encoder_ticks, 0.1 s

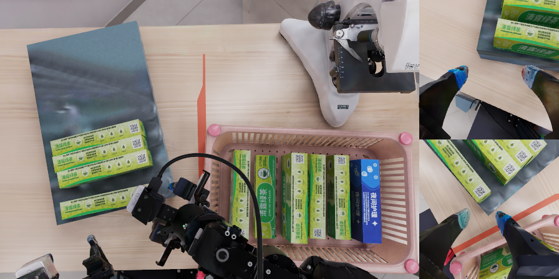R joints 33 20 -66 96 35 -2 -58, 254 66 150, 26 49 -83, 88 -48 0, 41. L joints 49 -12 -7 119 -22 20 22, 168 252 124, 66 27 -70, 37 -93 -1, 80. Camera 292 -18 714, 13 -1 -99, -3 -100 0
2419,2278,1299,3139,2451,2023,1388,41,2600,1911,1963,3399,1798,2281,2304,80

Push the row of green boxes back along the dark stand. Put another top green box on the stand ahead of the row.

2361,2316,1315,3212,2420,1906,1370,41,2600,1911,1963,3399,1798,2281,2304,80
